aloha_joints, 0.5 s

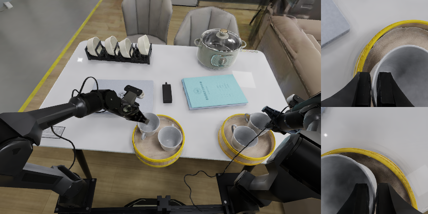R joints -46 74 -46 19 45 -11, 227 -433 116, 39 -5 -92, -58 -79 -20, 6. L joints -33 85 -51 -23 36 16, 253 82 111, 29 -43 -85, -58 -79 20, 5. Camera -134 1 695, 60 0 -80, 3 -100 2
[-0.582, 1.483, -0.882, -0.395, 0.629, 0.273, 0.06, -0.807, 1.283, -0.794, 0.328, 0.785, -0.188, 0.07]

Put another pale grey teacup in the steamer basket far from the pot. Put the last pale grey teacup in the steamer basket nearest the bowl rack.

[-0.577, 1.495, -0.851, -0.445, 0.604, 0.328, 0.27, -0.793, 1.290, -0.760, 0.330, 0.739, -0.185, 0.27]
